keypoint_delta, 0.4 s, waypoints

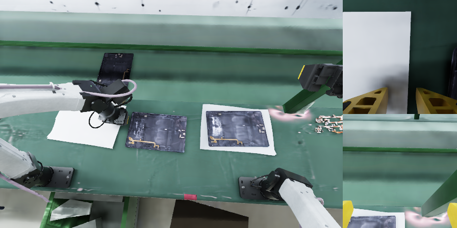R 389 335 269, 6 53 85, 100 -2 -6, 94. L -225 639 265, 1 99 13, 99 1 -15, 26. Camera 653, -1 91 41, 100 1 0

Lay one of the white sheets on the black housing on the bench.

R500500500 L500499500473501503525501495
